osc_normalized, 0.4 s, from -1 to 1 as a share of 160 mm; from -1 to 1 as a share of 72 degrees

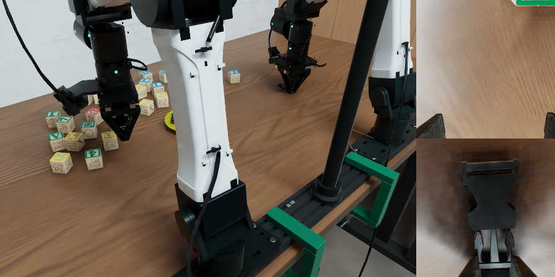R 313 -324 13, 0 0 -100, -26 -96 0, 18. L 316 217 100, -1 0 -100, 92 -39 -1, 55. Camera -212 458 456, 62 -54 -56, -65 -76 0

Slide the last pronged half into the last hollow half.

[0.056, -0.012, 0.005, -0.008, -0.030, -0.002, 1.00, 0.000, 0.000, 0.000, 0.000, 0.000, 0.000, -0.16]
